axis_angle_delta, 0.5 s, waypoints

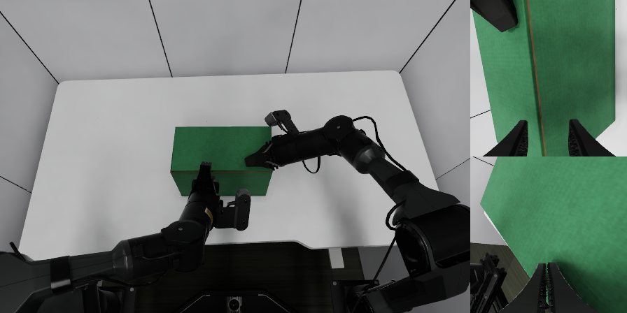R 308 -44 200, 4 80 -61, 45 -55 -70, 0. L 235 50 222, 70 -10 -71, -70 10 -70, 29. Camera 1 -1 880, 42 -1 -91, -1 -100 0

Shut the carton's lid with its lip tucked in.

right position: 0.8 -0.9 -2.1; rotation: -0.69 -0.30 -0.66 3.5
left position: -2.3 3.0 1.8; rotation: 0.88 0.32 0.36 0.9; gripper: 3.0
